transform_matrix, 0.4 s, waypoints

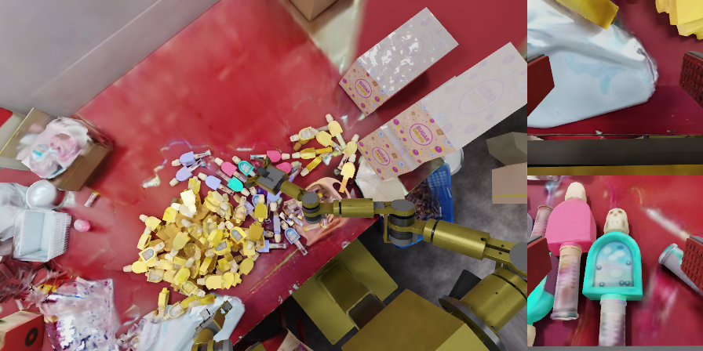R 769 -11 60, 74 24 -63, 19 -97 -14, 83. L 406 441 127, 0 1 -100, 2 -100 -1, 83. Camera 603 42 1304, 8 -6 -100, -64 -77 0
right matrix: 0.641 0.193 0.743 0.769 0.016 -0.971 0.239 -0.011 0.767 -0.141 -0.626 0.060; gripper: 0.083
left matrix: 1.000 0.017 -0.002 0.406 0.017 -1.000 0.008 0.441 -0.002 -0.008 -1.000 0.127; gripper: 0.083

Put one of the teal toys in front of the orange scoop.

right matrix: 0.642 0.190 0.743 0.766 0.012 -0.971 0.237 -0.013 0.767 -0.143 -0.626 0.030
left matrix: 1.000 0.017 -0.002 0.406 0.017 -1.000 0.009 0.441 -0.001 -0.009 -1.000 0.127
